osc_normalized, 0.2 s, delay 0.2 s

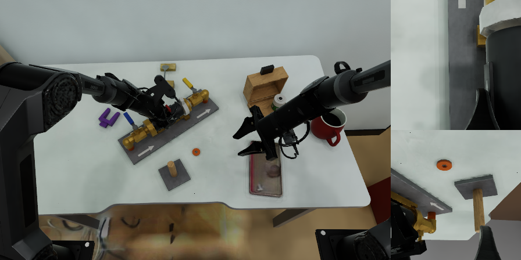R 261 -108 151, -9 66 -74, -99 -15 0, 45. L 418 101 62, 26 -40 -88, -82 -57 1, 50. Camera -10 0 728, 48 2 -87, -3 -100 -3

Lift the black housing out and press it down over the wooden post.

[0.000, 0.000, 0.000, 0.000, 0.000, 0.000, 0.09, -0.008, -0.003, 0.185, -0.001, 0.025, 0.028, 0.81]
